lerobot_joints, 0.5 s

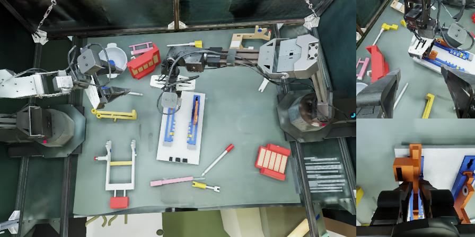R joints -17 35 -18 17 74 -101, 89 30 57, -28 6 -96, -17 -99 -2, 8. L joints 10 -43 50 20 28 -25, 87 170 241, 28 -78 -56, -93 -35 2, 63. Camera -204 20 861, 26 -1 -97, -6 -100 -1
{"right_j1.pos": -17.3, "right_j2.pos": 35.3, "right_j3.pos": -18.0, "right_j4.pos": 16.5, "right_j5.pos": 73.6, "right_j6.pos": -101.3, "right_grip.pos": 13, "left_j1.pos": 9.5, "left_j2.pos": -42.7, "left_j3.pos": 50.4, "left_j4.pos": 19.7, "left_j5.pos": 27.8, "left_j6.pos": -24.6, "left_grip.pos": 100}

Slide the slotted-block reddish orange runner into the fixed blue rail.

{"right_j1.pos": -19.9, "right_j2.pos": 37.1, "right_j3.pos": -19.3, "right_j4.pos": 15.9, "right_j5.pos": 74.4, "right_j6.pos": -103.4, "right_grip.pos": 0, "left_j1.pos": 9.5, "left_j2.pos": -42.7, "left_j3.pos": 50.4, "left_j4.pos": 19.7, "left_j5.pos": 27.8, "left_j6.pos": -24.6, "left_grip.pos": 100}
